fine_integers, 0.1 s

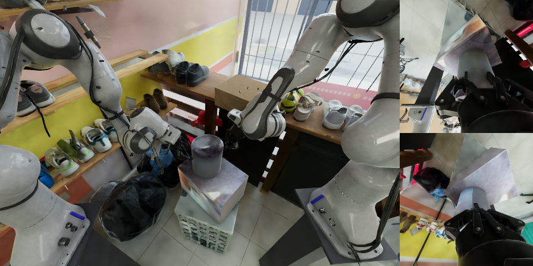R 347 -149 -39, 4 42 -91, -99 -7 -8, 0. L 326 33 -49, 4 -55 -84, 100 7 0, 61. Camera -235 0 624, 73 -3 -69, -6 -100 -2
34721,-14935,-3912,-20464,18640,3624,0,32589,3323,-4894,18158,19492,-5380,6064

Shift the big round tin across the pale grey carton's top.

34761,-11953,-1098,-20244,18166,3802,44,33087,701,-2418,17873,19017,-5603,6089
